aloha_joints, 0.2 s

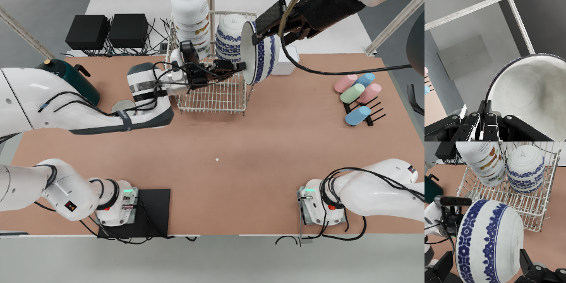R joints 28 -30 18 -104 10 110 33, 300 -112 656, 38 41 -83, 30 -90 -30, 89. L joints -39 -6 -11 -128 -136 126 75, 349 -72 533, 8 -98 19, -41 14 90, 5. Camera -55 18 936, 36 1 -93, -1 -100 -2
[-0.677, -0.112, -0.197, -2.231, -2.374, 2.191, 1.306, 0.05, 0.491, -0.516, 0.308, -1.811, 0.171, 1.917, 0.569, 0.99]

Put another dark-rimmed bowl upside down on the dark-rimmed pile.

[-0.677, -0.112, -0.197, -2.231, -2.374, 2.191, 1.306, 0.00, 0.489, -0.509, 0.308, -1.807, 0.173, 1.917, 0.563, 1.00]
